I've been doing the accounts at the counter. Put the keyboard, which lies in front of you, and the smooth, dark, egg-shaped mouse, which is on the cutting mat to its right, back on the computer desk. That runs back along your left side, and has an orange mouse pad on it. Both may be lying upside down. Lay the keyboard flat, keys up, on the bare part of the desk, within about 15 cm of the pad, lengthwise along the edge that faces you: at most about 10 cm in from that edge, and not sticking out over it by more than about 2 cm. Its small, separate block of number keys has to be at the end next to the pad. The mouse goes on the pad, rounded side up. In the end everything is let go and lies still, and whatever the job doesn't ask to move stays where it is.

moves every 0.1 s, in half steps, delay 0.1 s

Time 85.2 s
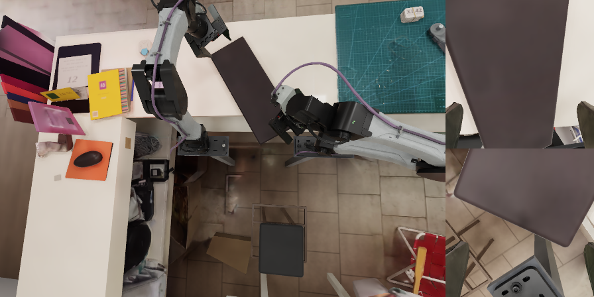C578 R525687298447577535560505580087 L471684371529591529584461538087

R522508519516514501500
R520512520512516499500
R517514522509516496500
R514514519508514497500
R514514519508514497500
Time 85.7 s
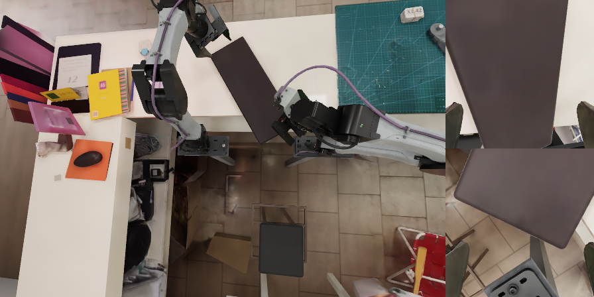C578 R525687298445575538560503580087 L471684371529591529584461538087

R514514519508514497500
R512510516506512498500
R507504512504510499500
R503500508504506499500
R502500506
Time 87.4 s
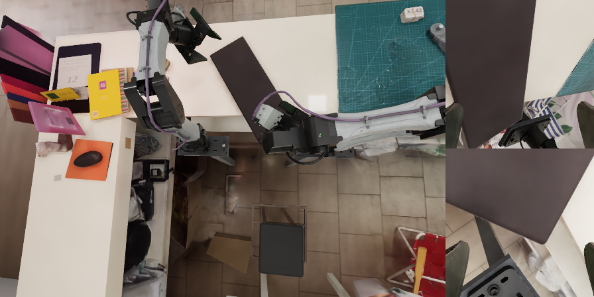C578 R522692296471579554551465579087 L464675364554576536563435542087

R492488496543498471500 L503452453515498446500
R492488496544498472500 L503450453518498447500
R496490495546496471500 L510464463513502460500
R497486492547494473500 L514478475507504472500
R500486493549492471500 L518492484502506483500
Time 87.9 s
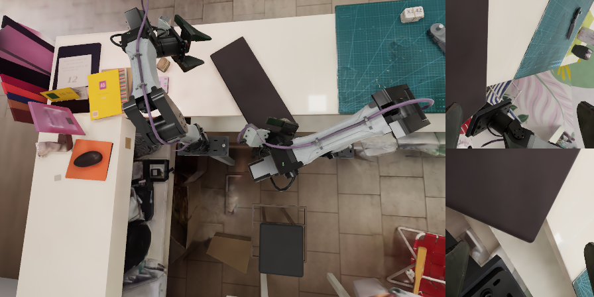C578 R519696292483568571536437569087 L461666359568558545544418538087

R501486494547490470500 L514502485499504488500
R504484495549490469500 L512506486498504491500
R504482495549488469500 L509508486497504492500
R506480495551488467500 L509506488498502494500
R506478495552486466500 L505502494
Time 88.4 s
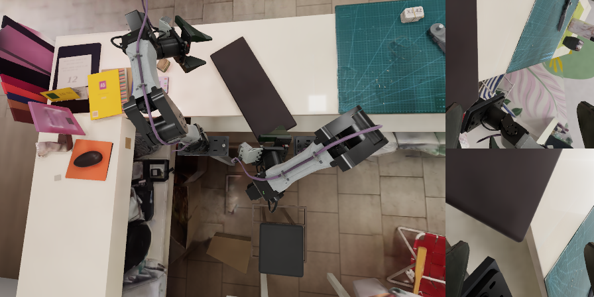C578 R519699288487551585518417553087 L463666357571555544541417537087

R506488495554486465500 L502500496
R505500494553486463500
R506516498543490471500
R504522502532494479500
R502522503522496486500
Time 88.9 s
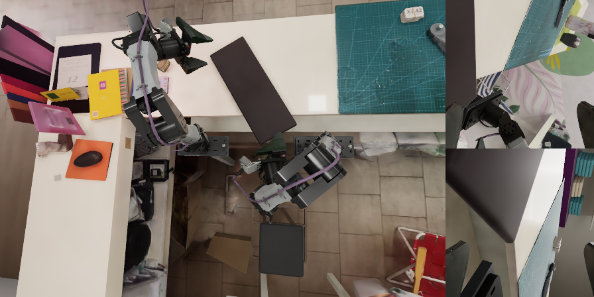C578 R520706287488531594501405531087 L463667357572554543540416537087

R498512501516496491500
R496514498510496493500
R496516498508496494500
R496518498510496493500
R497516500510496493500
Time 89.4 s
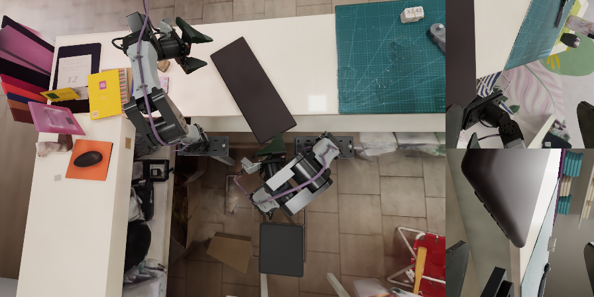C578 R520711287487528595500404529087 L463667357572554543540416537087

R497512500508498491500
R498510497507498492500
R499510498508498491500
R500510500508498491500
R501504502508498491500
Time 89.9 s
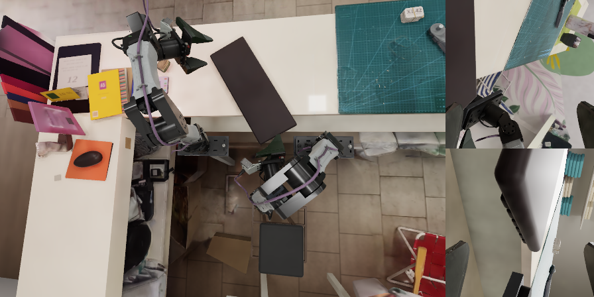C578 R519715287487529595500404529087 L463667357572554543540416537087

R500498500508498491500
R500492500510498490500
R501490502510498490500
R501490502510498490500
R502490503510498490500
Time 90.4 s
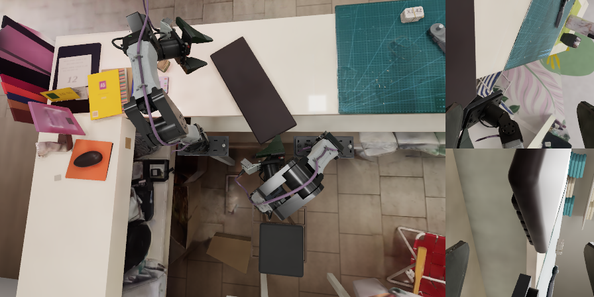C578 R519716287487529595501404529087 L463667357572554543540416537087

R502488503510498490500
R504486502508498491500
R504484502508498491500
R505484504507500492500
R504488505505500494500
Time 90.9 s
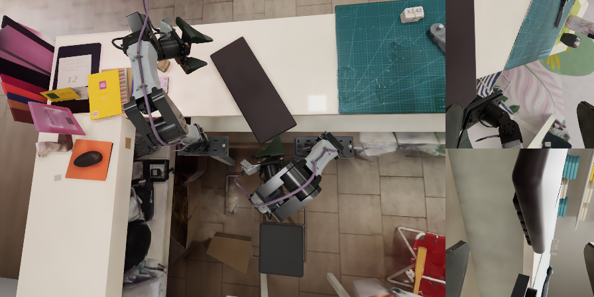C578 R519716287487526596497403526087 L463666357572554543540416537087

R502494503
hold
hold
hold
hold
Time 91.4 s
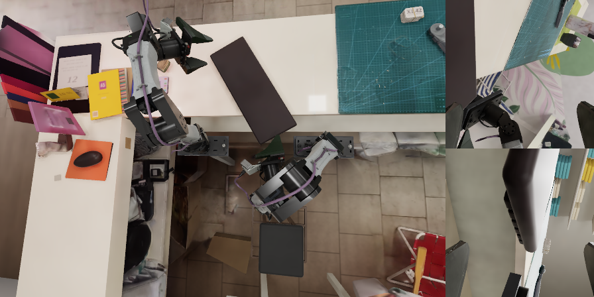C578 R519715287487525596496403525087 L463666357572554543540416537087

R499504518
R496506535
R494508549497502500500
R495512556
R487516550492500506500
R481516539488496511500
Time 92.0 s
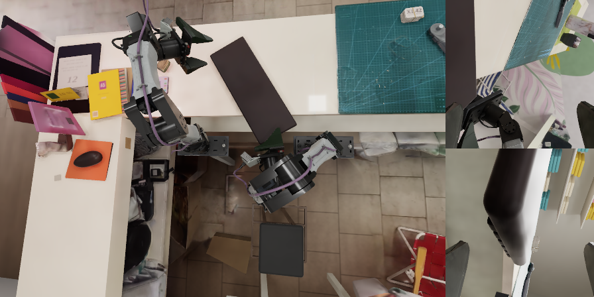C578 R521714296491522597491403521087 L463666357572554543540416537087

R477516530490494513500
R480514517491494514500
R481514514491496514500
R484512512492496513500
R485510516492498513500
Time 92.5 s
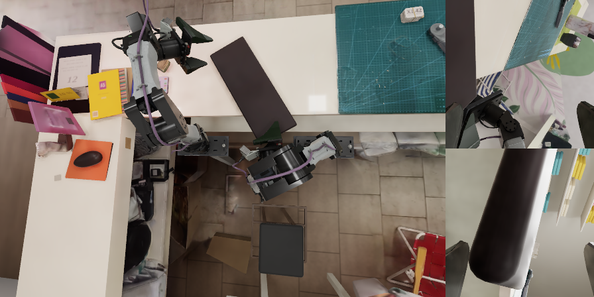C578 R519715301490524597490403523087 L463666357572554543540416537087

R485510516492498513500
R485510516491498514500
R485508516492498516500
R484508509492498516500
R485508504494498515500
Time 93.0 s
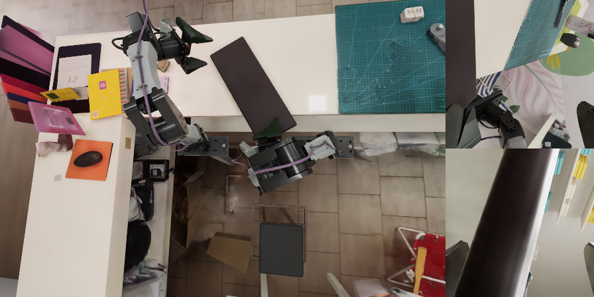C578 R519716304491525597490403524087 L463666357572554543540416537087

R484508499494498515500
R487506500494498515500
R487508500494498515500
R489506498495498516500
R489506498494498515500
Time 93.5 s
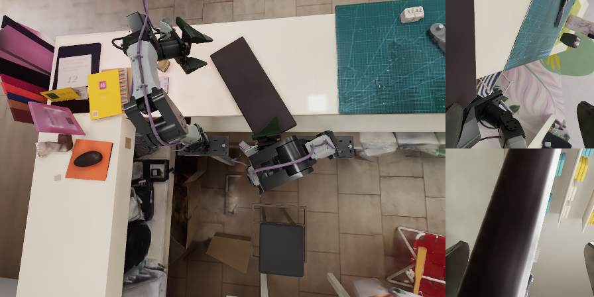C578 R518716304490525596491403525087 L463666357572554543540416537087

R492506499496500511500
R494506499498500507500
R497504500
hold
hold
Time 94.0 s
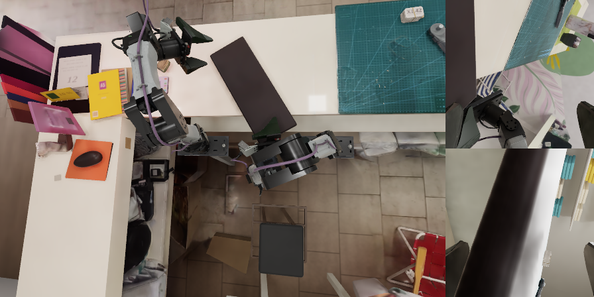C578 R517717304488527596496404526087 L463666357572554543540416537087

R500500500500500500460
R500500500500500500460
R500500500500500500460
R503498500502500499460
R503498500500500497460
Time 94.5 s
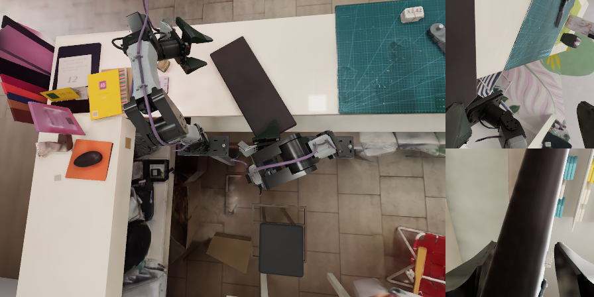C578 R517716304487525596494403525031 L463667357572554543540416537087

R502506499497502502470
R500508497497502502470
R502508499497502502470
R500508497
R500508497
R502506499
R502506499
R502506499
R500506497
R500506497
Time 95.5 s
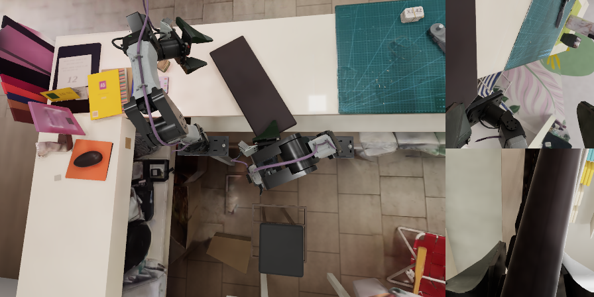C578 R517716304487525596495403525030 L463667357572554543540416537087

R500506497
R500506497
R500506497
R500476500
R498444501499502498490
R500420503499502496490
R503400508498502497490 L501510482495504494500
R506390515498502497490 L503522463492508489500
R508388517494504499472 L505530449490510483500
R508388521492506503473 L508538434484512475500
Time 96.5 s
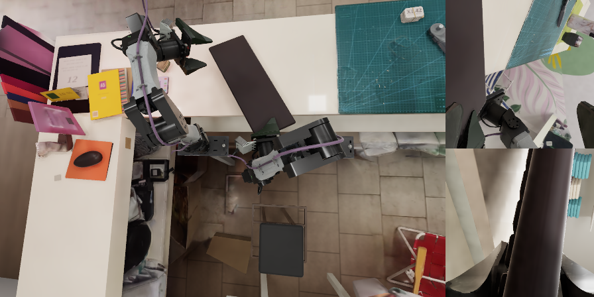C578 R515703305486531594510406533026 L462668355573554542540417537087

R508394524491506502475 L515540429482512469500
R508404524491506502476 L517536432482510469500
R509428518495504494477 L516528448484508472500
R509442516494502489478 L517522455485508474500
R508450514492502489479 L516518461488506474500
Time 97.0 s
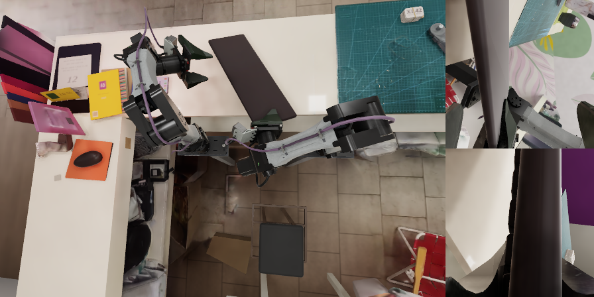C578 R514689308487537592522410539021 L463673345579550536535416541087

R508450514491502492479 L516518461485504474500
R508452514490502493479 L515516464486502475500
R508460511491502492490 L513512468486502475500
R508464511493502490490 L515510469488502477500
R508466511494502492490 L514510472485500476500
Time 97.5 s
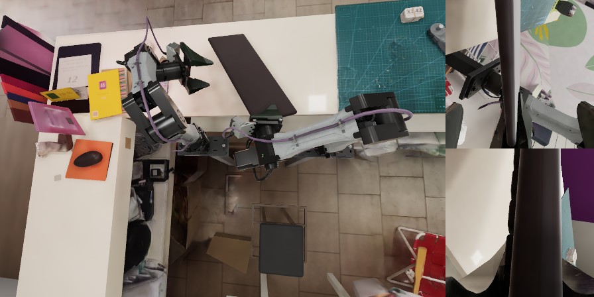C578 R513683310487542590524414544021 L463676341582547533532415542087

R510466510492502493490 L514510472485500476500
R510466510492502493490 L514508472485500476500
R510472507494502495490 L513506478486500478500
R511478504497500492490 L513502480487498480500
R511482504498500491490 L514500485488498481500
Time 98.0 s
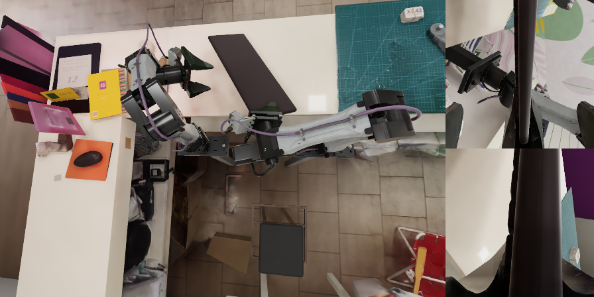C578 R513680311488545588526415547021 L463677339584545531530415543087

R510484503498500491490 L514500485487498482500
R511484502497500492490 L514500485487498482500
R511484502497500492490 L514500485487498482500
R511486502498500494490 L510498487488498484500
R513490500500500493490 L505498494493498490500
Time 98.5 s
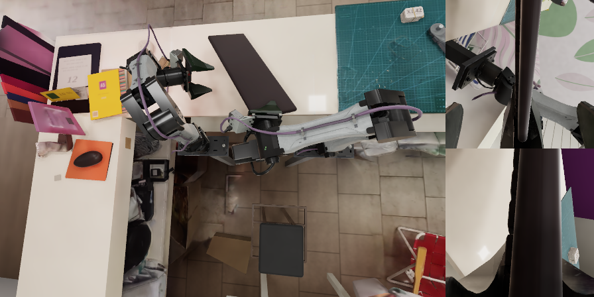C578 R513679312488546588526416548021 L465678337586542530525415547087

R510494500501500492490 L503496498498498494500
R510496500500500493490
R507498500
R504500499
hold
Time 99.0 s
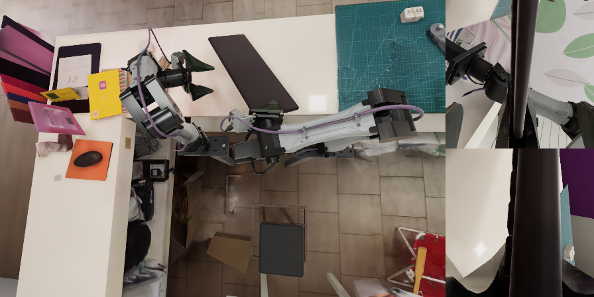C578 R514678312489547588523415548021 L465677337587540530522415548087

hold
hold
hold
L520512510498502501500
L540524520
L555534531
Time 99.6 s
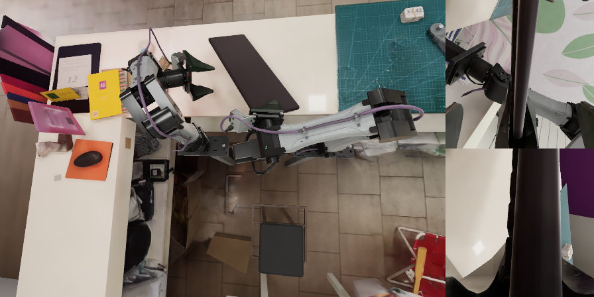C578 R515678312490547588522415548021 L467679337587540528522416550087

L558532541505500506500
L550524547509496506500
L544518552512494503500
L539514549512492503500
L535508547514492502500
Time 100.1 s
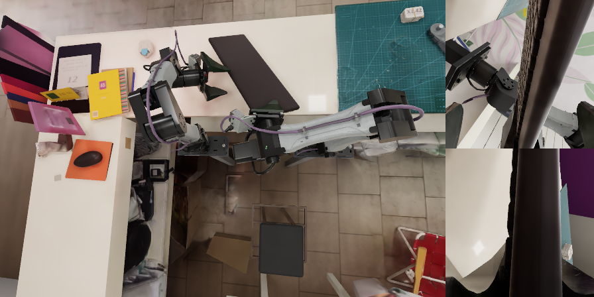C578 R515678312490547588522415548021 L479687339588542523524419553087

L529502543517492502500
L517496540517494502500
L515496536515494504500
L513496535516496505500
L516502528516498505500
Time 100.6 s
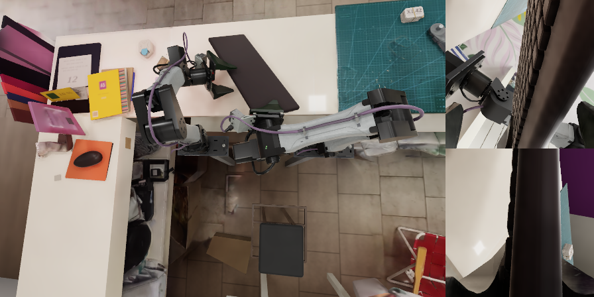C578 R515678312490547588523415548021 L483688341588540525522419554087

L516502528515498506500
L514504529515496506500
L514506529515496506500
L510504527513496508500
L505502526513496508500
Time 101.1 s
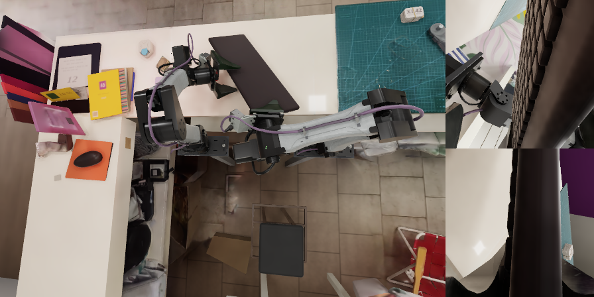C578 R515678312490547588523415548021 L486690342588540525522418553087

L502500526513496508500
L501500524513496508500
L501500524513496508500
L501500522513496508500
L500500520513496508500
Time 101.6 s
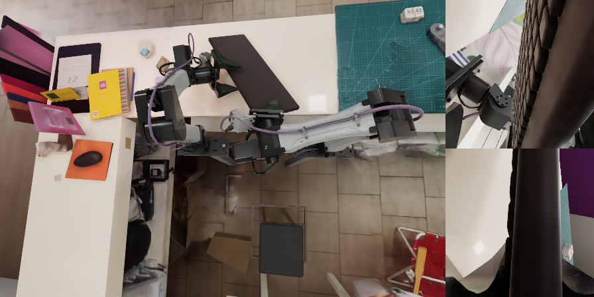C578 R515678312490547588522415548021 L486690343588540526522418552087

L499498516511498504500
L500496510508498504500
L501496504
L501496502
hold
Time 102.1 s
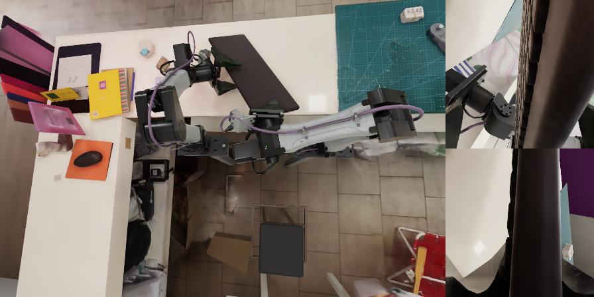C578 R515678312490547588522415548021 L486690345586541529524416549087

hold
L500500497499502498460
L500500497499502498460
L500500497499502498460
L500500497499500498460
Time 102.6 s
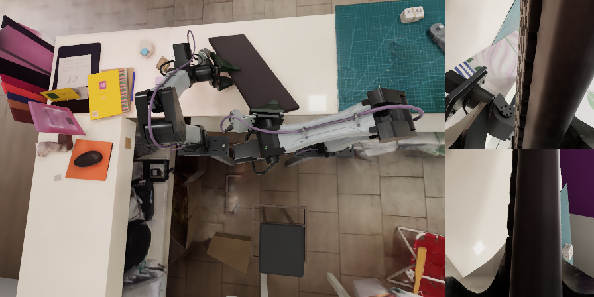C578 R515678312490547588522415548021 L486690346586541529524416549042

L500500497499500498460
R500500500499502506490 L497510492494500502475
R500500500500502507490 L497514490490500503481
R500500500500502507490 L497514490490500503481
R500500500499502506490 L497512490490500503481
R500500500499502506490 L497512490490500503490
R500500500499502506490 L498512491490500503490
R500500500499502506490 L497512490490500503490
R500500500499502506490 L497512490490500503490
L497512490490500503490
L499514488490500503490
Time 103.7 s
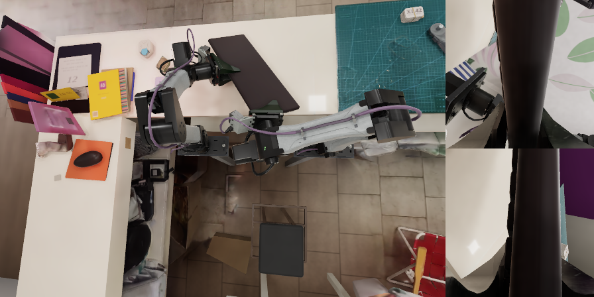C578 R514678311490546588520414547021 L487688347587539530523413544020

L499514488490500503490
L497514490490500503490
R500498500499500506540 L497514490490498503490
R501500502500500503540 L497514490488498501490
R500498503503498500540 L498512491488498501490
R496498505507496490529 L501504494483496498490
R495498506509494488524 L501502494483496498490
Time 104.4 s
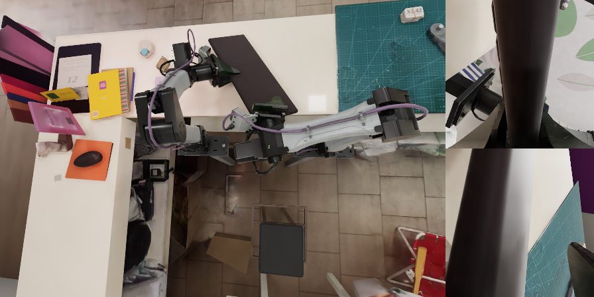C578 R515679311489549586528418550074 L486689346587540530526413541020

R495498506509494488513 L500500497485496496490
R495498506509494488500 L500500497485496496490
R498496507508496491500 L503498498486496495490
R499496506507498492500 L503498498488498494490
R503486488505498496500 L482474503492498496490
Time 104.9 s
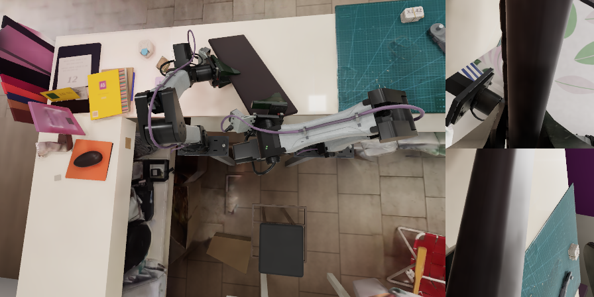C578 R514679311489548587523416549086 L486690345586541530525415545021

R506478468 L463454507495500496490
R510468453 L447434512
R512458446 L438426517506502498490
R517464462501506502500 L456440511514506499490
R524474482500508500500 L454438512528506501490
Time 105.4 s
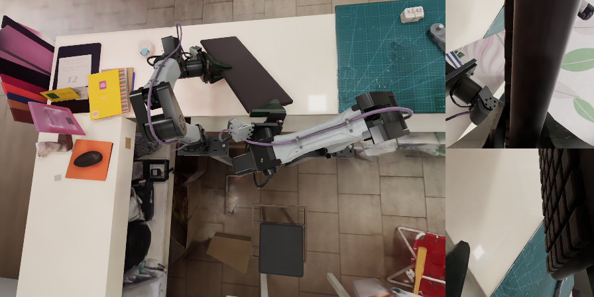C578 R513675304486545588522415547086 L477683348584546528523422558021

R524486492498510497500 L449428518537504503490
R518488494496508498500 L446424528541502502490
R514492492496506498500 L439422535552498506490
R511490492496504498500 L436424538563496511481
R511492492495504496500 L443428537568498511481
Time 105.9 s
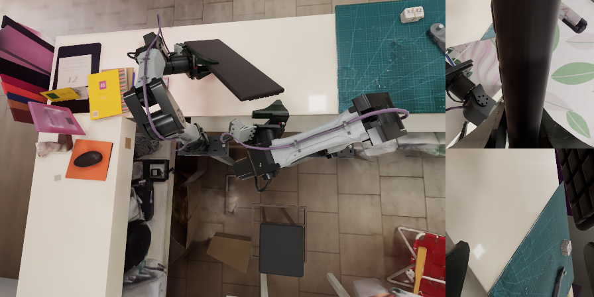C578 R514674304488544589524415546087 L466677349580550534521424562020

R511496494496502495500 L437420542576496518481
R509500498496502495500 L431414541584496525490
R506502498 L443416537581500525490
L439410535584500530490
L433406535585500537490
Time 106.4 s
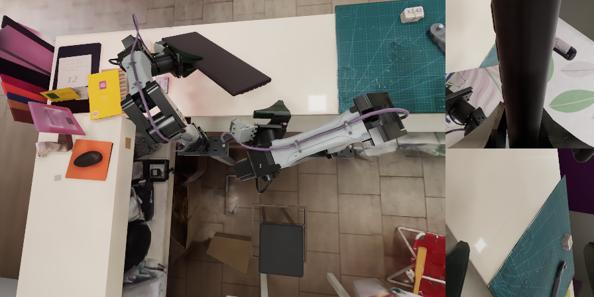C578 R516674303491546588523415547087 L454673353571551549521419555020

L445410531579502533490
L437408529581500539490
L442408526578502541490
L442408526578502544490
L455414526574506542490
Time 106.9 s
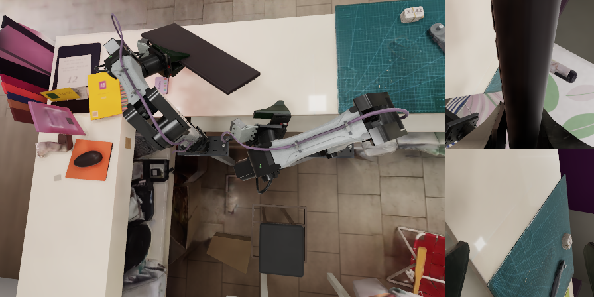C578 R516674303491547588523415547087 L443668354559551562522415548020

L461418524571510542490
L464420525569512543490
L459418525569510546490
L464416525568512544490
L468418524566512545490
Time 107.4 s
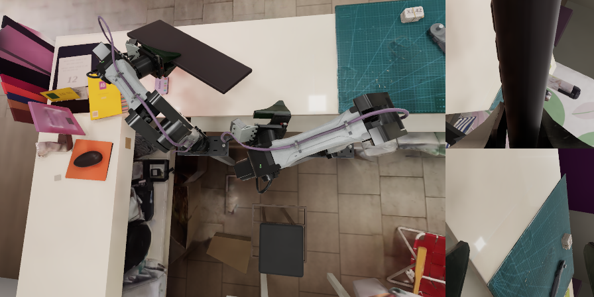C578 R516674303491547588523415547087 L437666353553551568525414545020

L470418523566514545490
L470418523565512544490
L470418523565514547490
L474418525563514545490
L479420526562516543490
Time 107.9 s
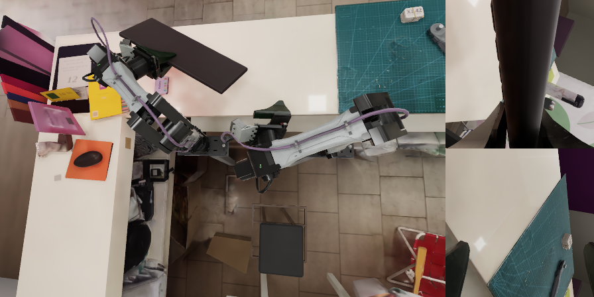C578 R516674303491547588523415547087 L434664353549551571527414543020

L484424525561516542490
L484424525558518541490
L485426524558518541490
L485426524558518541490
L488432524555516537490
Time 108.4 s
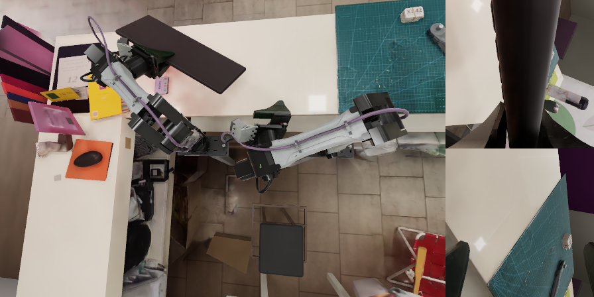C578 R516674303491547588523415547087 L433661353546550573532414539020

L490448523549516529490
L492464523537514520490
L492478519528512514490
L492486516520508510490
L492490513515506506490
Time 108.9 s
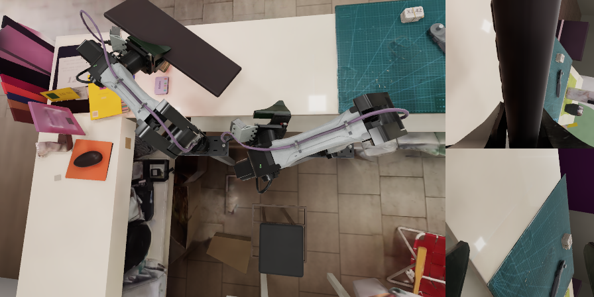C578 R516674303491547588523415547087 L433655355546542578544413521020

L494496509508502504490
L495500506
L495504504
L498504501
L498504501
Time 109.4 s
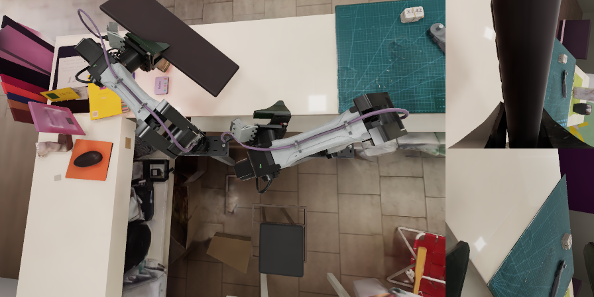C578 R516674303491547588523415547087 L432654356546539580547413516020

L471492494503490508490
L444480489510482517490
L444480489512482519490
L440474483513482528490
L440468477515482534490
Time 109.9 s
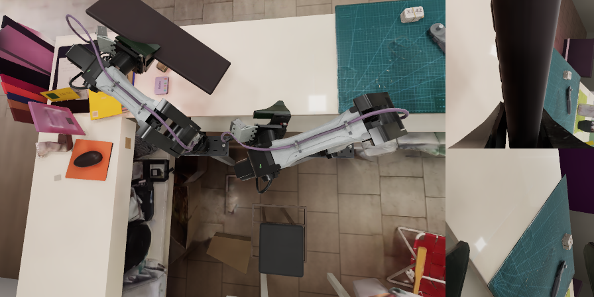C578 R516674303490547588523415548087 L423652354535538585549415518020

L453468480513484530490
L447466472513482535490
L443464470511480539490
L452470473509484536490
L443468467510480540490
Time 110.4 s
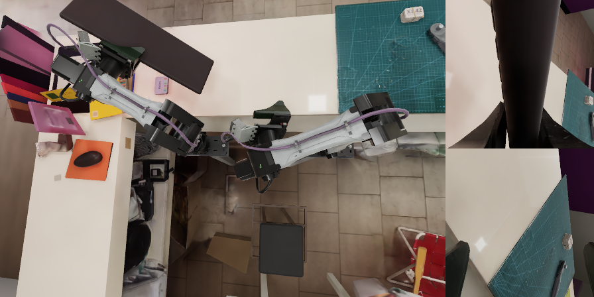C578 R516674303490547588523415548087 L411647349518536592560422519020

L440466463508480544490
L449472468506482538490
L443468463505480544490
L440468460503480548490
L450472463501482542490
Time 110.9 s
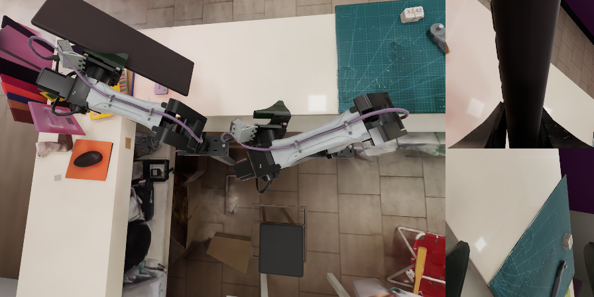C578 R516674303490547588523415548087 L401643343501533594569432523020

L441468457500480547490
L439468451499478548490
L445472456498480544490
L441470451496478548490
L441468447493480550490
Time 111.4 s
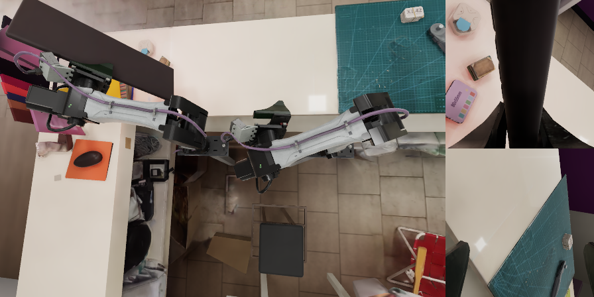C578 R516674303490547588523415548087 L391640334483531594576444532020

L447470452490482547490
L440468443488478551490
L440472440485478551490
L444476442487480547490
L438476434484478549490
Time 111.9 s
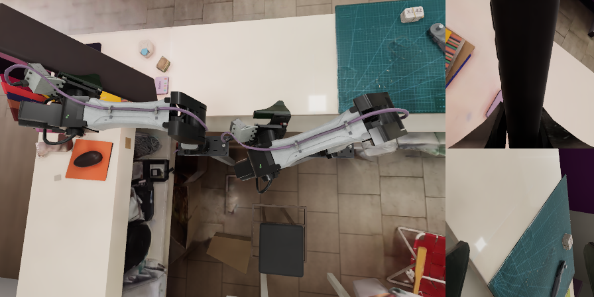C578 R516674303490547588523415548087 L381637324466529590580459543020

L437474432481478552490
L441474434479480548490
L439474428477480550490
L435478423474480549490
L434484422475480546490
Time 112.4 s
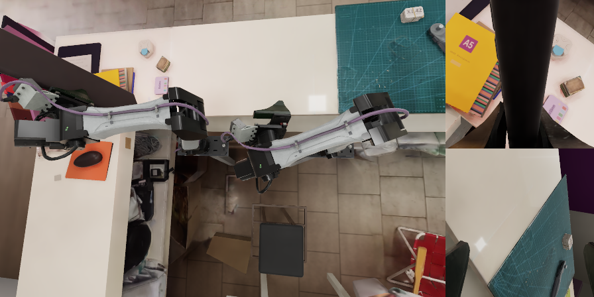C578 R516674303490547588523415548087 L373635312451527583581478555020

L432490419472480543490
L432492416471480541490
L432492411468480541490
L432494406467480542490
L434494405464480542490
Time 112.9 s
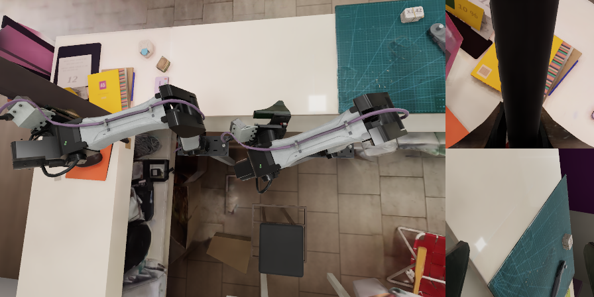C578 R516674303490547588523415548087 L364636297438526574576496565020

L434496402463480540490
L447494425468486534490
L447498422467486532490
L448500417464486532490
L444502402461482534490
